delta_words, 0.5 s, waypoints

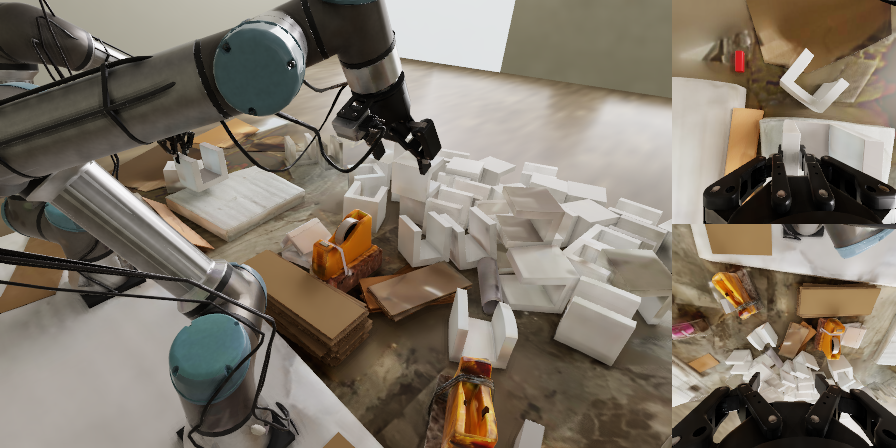R 113 269 616, 34 88 34, -73 2 69, 87. L -567 569 1340, 4 100 -3, 65 -1 76, 26. Camera 754, 0 54 84, 100 0 0

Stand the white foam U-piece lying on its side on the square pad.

L left 6 down 25 away 4 tipnear 1 close 26
